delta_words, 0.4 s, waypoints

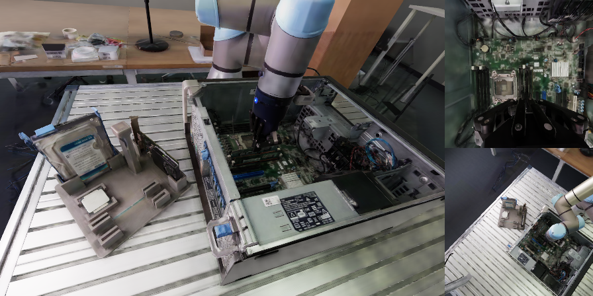R 132 350 350, 2 100 1, 29 1 -96, 2. Camera 414, 9 72 69, 99 -12 0

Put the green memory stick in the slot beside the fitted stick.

R right 1 down 4 tipleft 1 close 2
